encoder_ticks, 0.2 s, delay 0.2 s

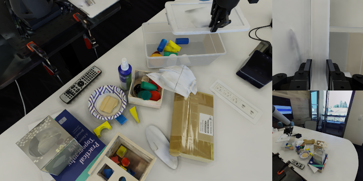R joints -154 -44 82 -128 -90 -22, 584 431 166, 0 1 -100, 74 -68 -1, 18. Camera 716 -191 670, -30 34 -89, 74 67 1
293,1544,2985,591,1027,1801,18

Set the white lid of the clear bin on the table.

344,1570,2942,607,1027,1854,0
